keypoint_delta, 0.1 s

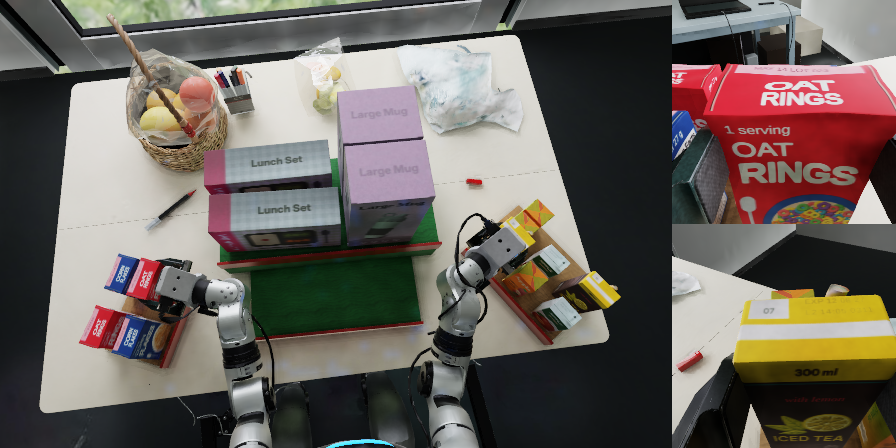R 330 783 225, 77 31 56, 59 -1 -81, 59. L -363 787 144, -97 14 21, 22 1 98, 66. Camera 926, -1 95 31, 100 1 0

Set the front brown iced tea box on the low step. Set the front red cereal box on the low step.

R499499498508500489491501516 L502499499498500489503501517
